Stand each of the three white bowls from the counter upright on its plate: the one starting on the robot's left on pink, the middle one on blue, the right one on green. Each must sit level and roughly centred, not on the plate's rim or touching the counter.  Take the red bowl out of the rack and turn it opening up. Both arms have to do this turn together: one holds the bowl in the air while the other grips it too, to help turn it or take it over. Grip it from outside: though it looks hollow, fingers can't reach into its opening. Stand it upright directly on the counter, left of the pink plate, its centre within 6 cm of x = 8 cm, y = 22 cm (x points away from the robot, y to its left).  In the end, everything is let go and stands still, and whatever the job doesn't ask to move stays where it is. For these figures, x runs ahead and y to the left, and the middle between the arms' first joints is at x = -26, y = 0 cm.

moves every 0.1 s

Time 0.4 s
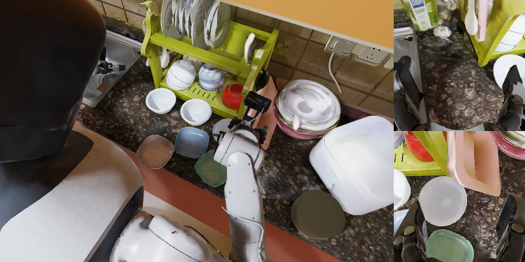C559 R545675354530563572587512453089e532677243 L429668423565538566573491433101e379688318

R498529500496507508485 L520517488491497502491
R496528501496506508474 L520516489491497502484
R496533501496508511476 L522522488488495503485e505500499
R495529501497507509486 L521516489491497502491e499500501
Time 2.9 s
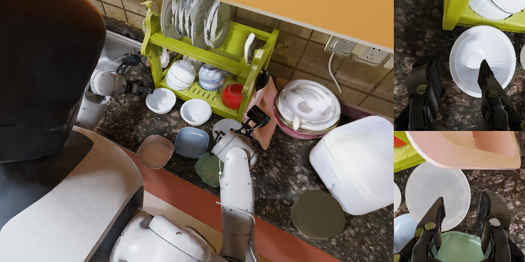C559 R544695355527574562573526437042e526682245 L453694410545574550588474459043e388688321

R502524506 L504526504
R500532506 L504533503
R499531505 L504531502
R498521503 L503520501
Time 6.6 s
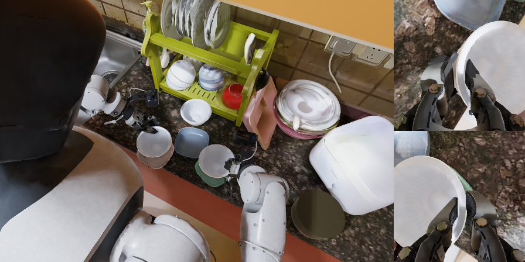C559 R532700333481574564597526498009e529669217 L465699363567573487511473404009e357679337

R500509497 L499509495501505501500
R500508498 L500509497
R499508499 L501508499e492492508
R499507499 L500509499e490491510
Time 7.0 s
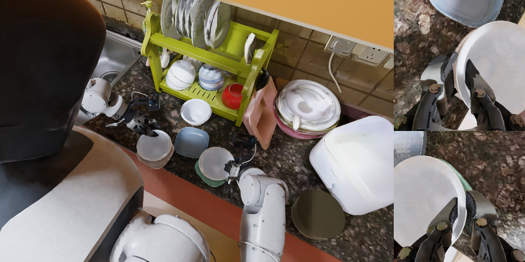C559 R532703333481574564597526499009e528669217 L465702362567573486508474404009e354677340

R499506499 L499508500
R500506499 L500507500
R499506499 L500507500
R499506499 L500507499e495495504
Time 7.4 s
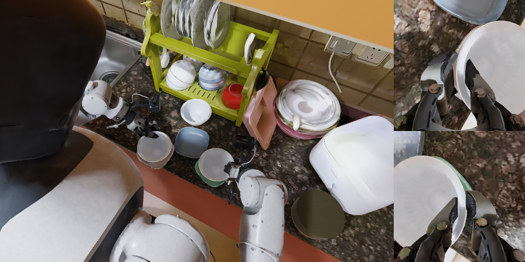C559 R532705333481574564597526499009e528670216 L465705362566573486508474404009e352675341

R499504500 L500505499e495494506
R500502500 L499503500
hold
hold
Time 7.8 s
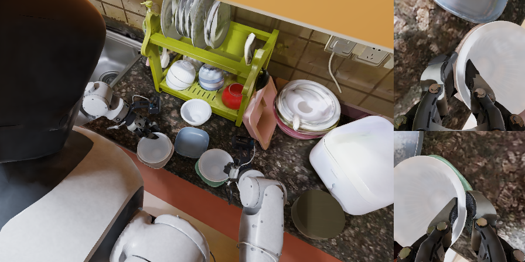C559 R532706332481575564597526499009e527670216 L465706361566574486508474404009e351674342

hold
R500500500500500500528 L500500501500500500528
R500500500500500500528 L500500501500500500528
R500500500500500500519 L500500500500500500519
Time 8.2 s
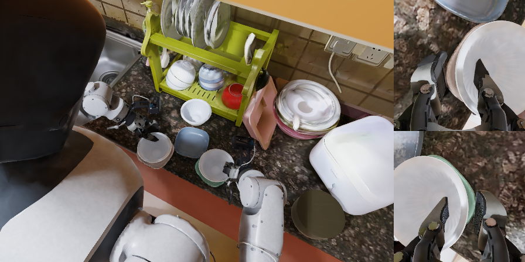C559 R532706332481575564597526499034e527670216 L465706362566574486508474404034e351674342

hold
hold
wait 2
R500490500 L500487500
R500480499 L499474501
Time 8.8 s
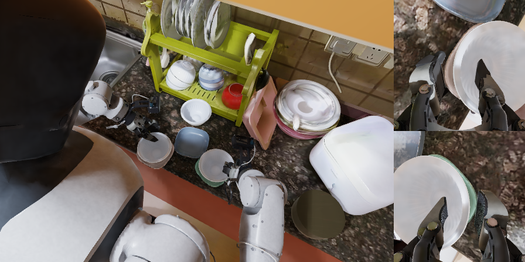C559 R532704332480575563596527499035e528669216 L465703361566574485508473404035e352674343

R508467499 L506469512501494499500
R516462498 L512473521501487499500
R526467499 L517483522501485499500e512499514
R532475500e522478501 L518492521501485499500e512498514
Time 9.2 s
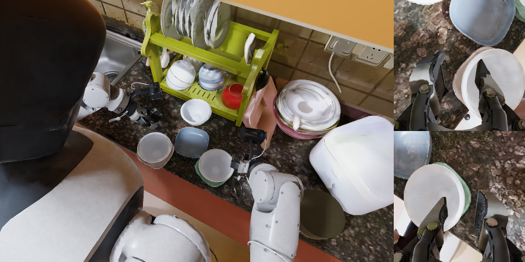C559 R536693331480574564596527499035e532667218 L469695368568573496523473407035e355674347

R526485500e519477498 L512499515501490500500
R522489498 L514499516500489500500
R519489498 L517499523500484500500
R514492499 L520498524500483500500
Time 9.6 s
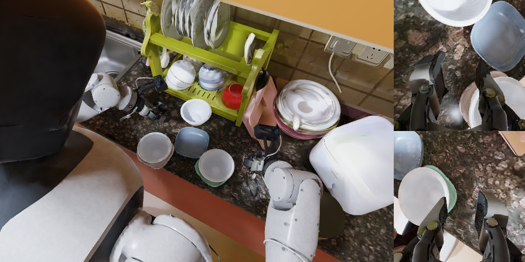C559 R546687331480575564596526499035e538660218 L475695378566574513545474414035e362675349

R506496500e508486496 L520499524499483500500e524502510
Re507485495 L521498524500483500505e525500511
R502502498 L520498524501484500505
L514498512500491499500
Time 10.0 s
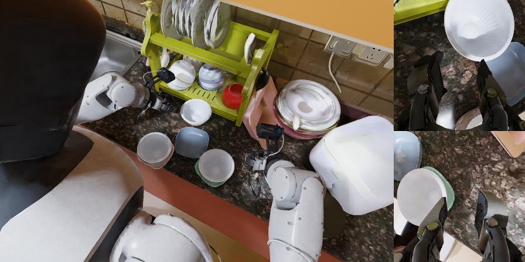C559 R547687331481574564597526499035e540657217 L482694387562574528564474427040e372676352

L510499510500493500500
L510500514500491500500
Re504492497 L511499512500491500500
Re504491497 L509499510500493500500
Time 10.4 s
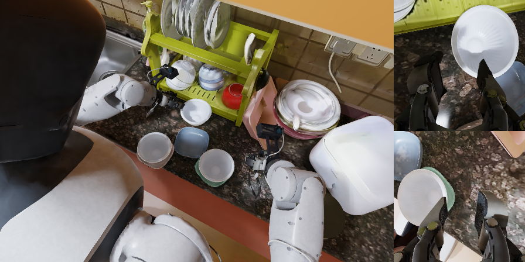C559 R547687331481574564597526499035e540656216 L486694392558574535572474436040e378677353

L508499507500495500500
L506500507499495500500
L505500505499496500500
L505500505500497500500
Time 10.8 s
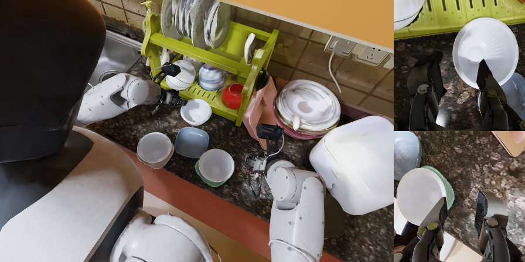C559 R547687331481575564597526499035e541655216 L488694395555574539576474441040e382676354

L505500504500497500500
L504500505500496500500
L504499504500497500500
L503500502
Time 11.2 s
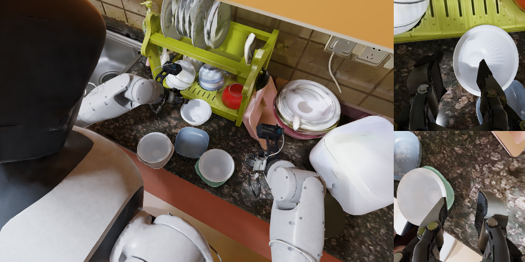C559 R547687331481575564597526499035e541655216 L489694397553574541579474444040e384676354

L501500500e503503495
Le502503495
hold
hold
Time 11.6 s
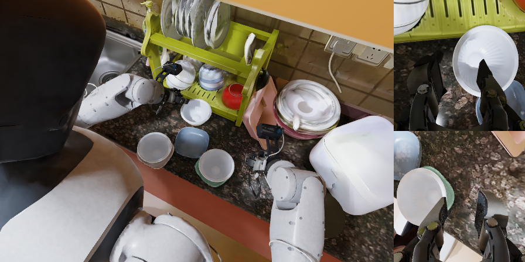C559 R547687331481575564597526499035e541655216 L490694397553574541579474444040e385677353

hold
hold
L503512501
L507525502
L507532501
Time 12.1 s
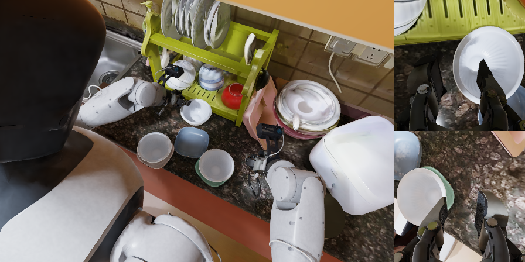C559 R547687331481575564597526499035e541655216 L492700398554573542579474444040e386678351

L507531500e507511480
L504520499e507509483
L501512499
L500504501500499499494
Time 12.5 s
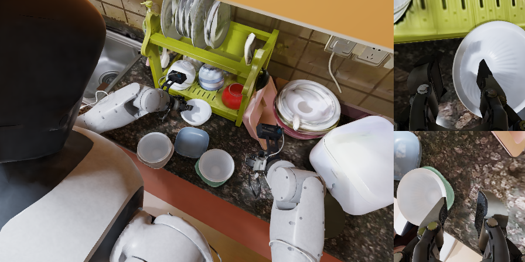C559 R547687331481575564597526499035e541655216 L493706398554574541579474444039e388681346

L500502500500499500494
L500501499500500500488
L500500500500500500488
L500500500500500500488
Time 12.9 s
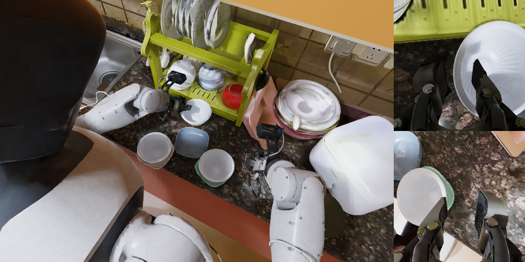C559 R547687331481575564597526499035e541655216 L493707398553574542579474445026e388681345

L500500500500500500488
L500500500500500500488
L500500500500500500490
L500500500500500500493
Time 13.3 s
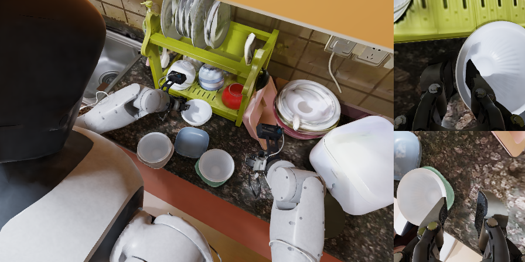C559 R547687331481575564597526499035e541655216 L493707398553574542579474445009e388681345

hold
hold
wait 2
L500490497500500500495
L499479495500500500495
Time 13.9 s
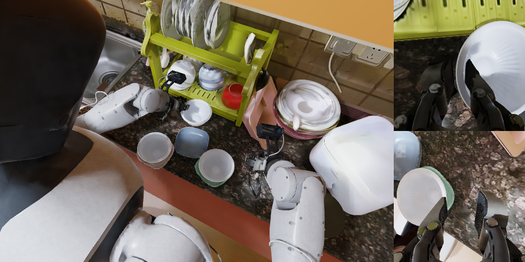C559 R547687331481575564597526499035e541655216 L493705397553574541579474445008e388681346

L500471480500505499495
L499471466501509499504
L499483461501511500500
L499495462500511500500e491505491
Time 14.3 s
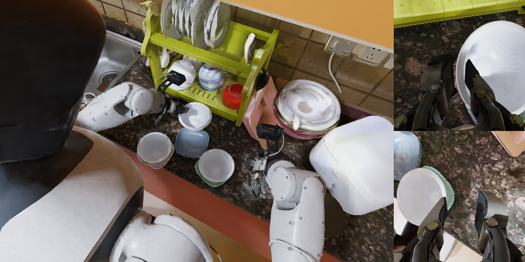C559 R547687331481575564597526499035e541655216 L492696384558573535572474436008e385680347

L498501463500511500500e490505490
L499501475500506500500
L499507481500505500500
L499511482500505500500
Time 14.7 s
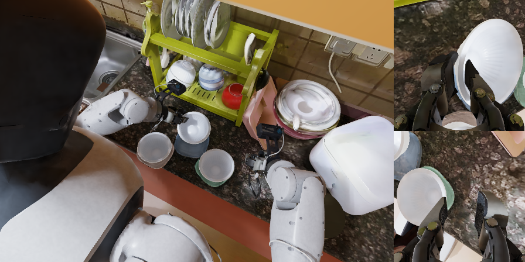C559 R547687331481575564597526499035e541655216 L492697375561573530566474429008e382682344

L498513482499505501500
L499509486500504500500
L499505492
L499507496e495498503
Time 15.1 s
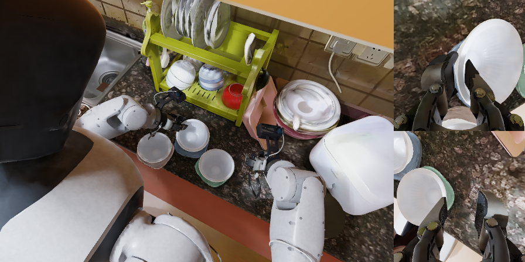C559 R547687331481575564597526499035e541655216 L492701370563573526562473426008e380683342

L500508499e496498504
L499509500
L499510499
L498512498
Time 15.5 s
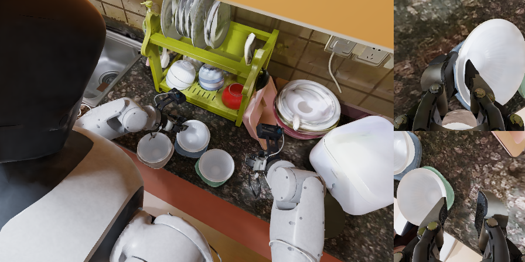C559 R547687331481575564597526499035e541655216 L492703370564572527562473426008e378683342

L498513497
L498512497
L498508498
L498506498
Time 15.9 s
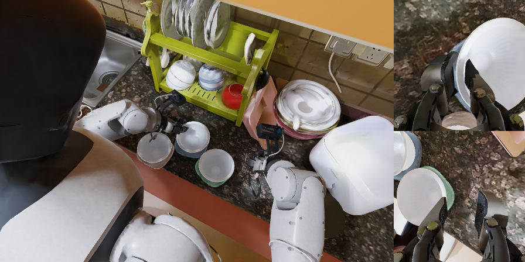C559 R547687331481575564597526499035e541655216 L492705370563572527562473426008e378683341

L499505498
L499505498
L499504498
L499504499
L499503499
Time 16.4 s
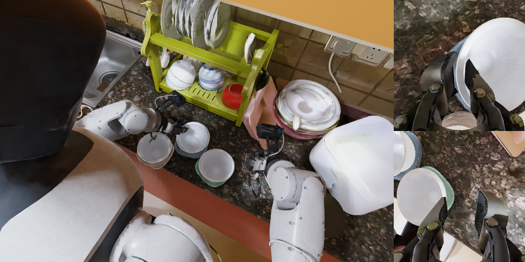C559 R547687331481575564597526499035e541655216 L492705370563573527562474426008e378683342

L499503499
L499502499
L498501499497500503500
L496499499494500506500
L497500501493500506500
L498501502494500505500
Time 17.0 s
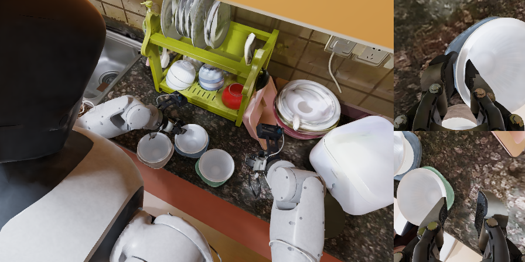C559 R547687331481575564597526499035e541655216 L490707368557580520563473428008e380682344

L500500503497499502500
L501499503
L500498502e499498504
L500498502e499498505
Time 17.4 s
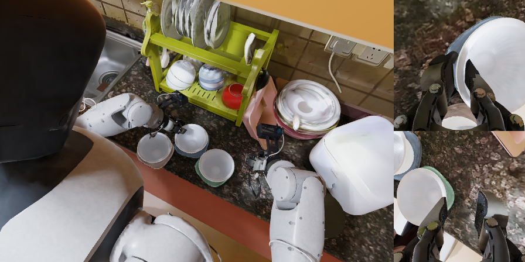C559 R547687331481575564597526499035e541655216 L490707369556581518564472429008e381681345

L500498502
hold
hold
hold
hold
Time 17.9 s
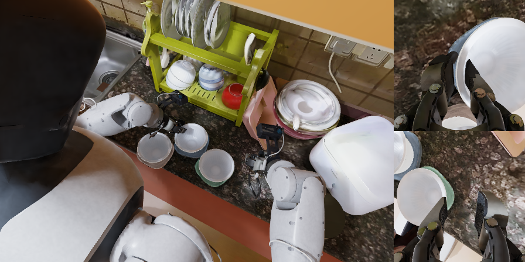C559 R547687331481575564597526499035e541655216 L490707369556581519564472429008e381681346

hold
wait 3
L500500500500500500529
L500500500500500500529
L500500500500500500520
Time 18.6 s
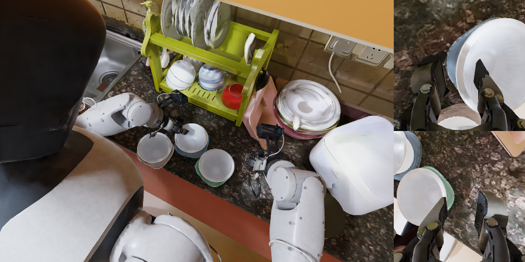C559 R547687331481575564597526499035e541655216 L490707369556581519564472429034e381681346

hold
hold
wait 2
L500488499
L499476499
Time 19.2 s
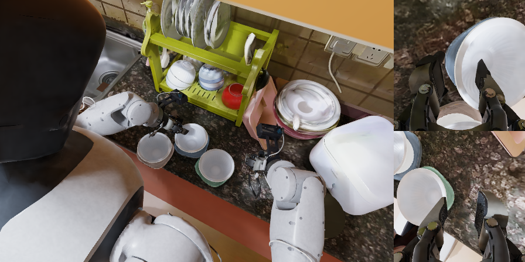C559 R547687331481575564597526499035e541655216 L490704369556581518564472429036e382680347

L509470508505503496510
L519472516509506493510
L525484519510507491518e504494510
L528495522511508490513e503497505
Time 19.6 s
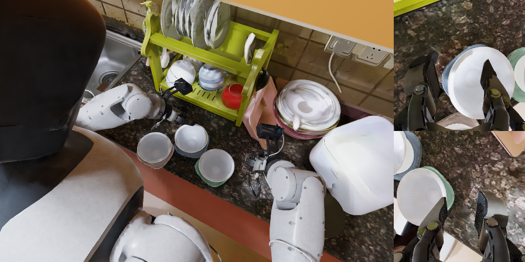C559 R547687331481575564597526499035e541655216 L499694374567571523554475420053e384678351

L527503523512508491520
L527503522511507491514
L528502521510508491520
L528502521510508491514
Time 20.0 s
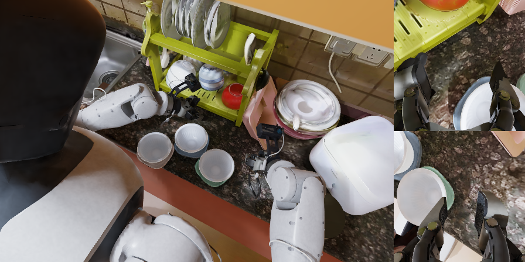C559 R547687331481575564597526499035e541655216 L511694383579556525540482410077e386678352

L528502522511508491520
L526502521511507492514
L516503514506504495508
L514503511505504496513
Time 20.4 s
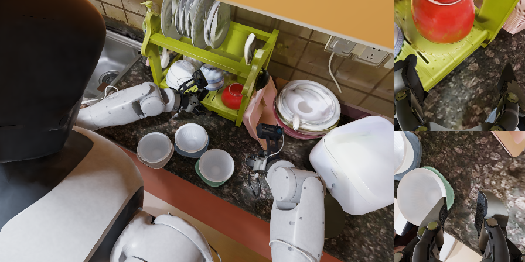C559 R547687331481575564597526499035e541655216 L520694390587543523531490405096e389676354

L516501511506505495512
L514501512506504496508
L511502509504503497500
L510502507503503497509
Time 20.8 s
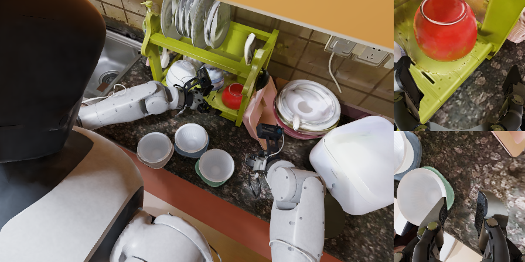C559 R547687331481575564597526499035e541655216 L525693394591536521525495403107e393675355

L508502505503502498509
L507502505503502499505
L507501503503502498500
L506501505502502498500e507500498
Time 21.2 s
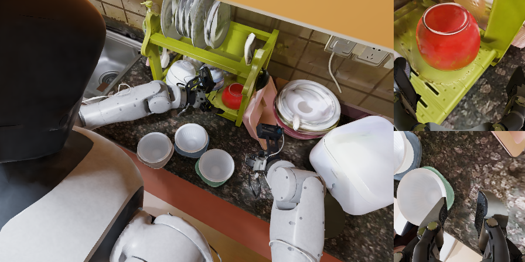C559 R547687331481575564597526499035e541655216 L528693396593532520522499402114e395674356

L506502503502502499500
L504501504
L502501502
hold
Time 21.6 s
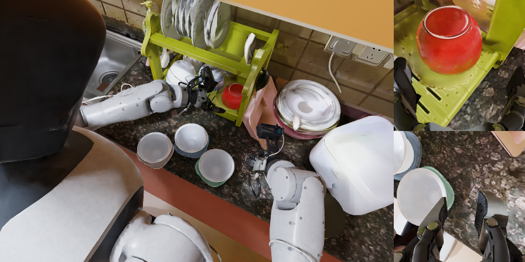C559 R547687331481575564597526499035e541655216 L529693397593531520521500402114e397674356

hold
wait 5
L507503504500504497500
L514505507501507496500
L517508512501507496506
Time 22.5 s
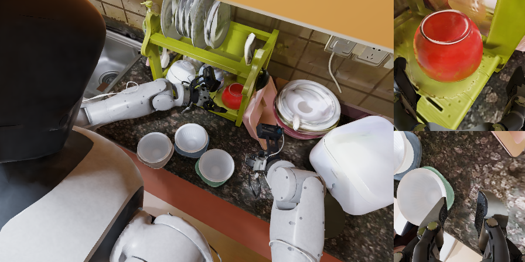C559 R547687331481575564597526499035e541655216 L533695399596526513513500401115e401671357

L518506511501507496506
L514506510500504497500
L512503507500502497500
L511503504500502497500
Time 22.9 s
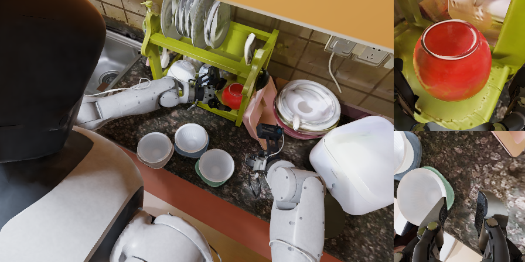C559 R547687331481575564597526499035e541655216 L539696402598520507507499400119e410666359

L510503504501501498500
L507502503501501499500
L506501501500501498500
L506501503
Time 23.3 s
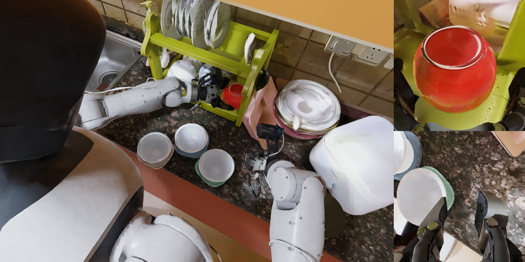C559 R547687331481575564597526499035e541655216 L542696403598517506506500400119e416663359

L507502502500500498500
L508500502501500497500
L504502500
L501502500500500500462
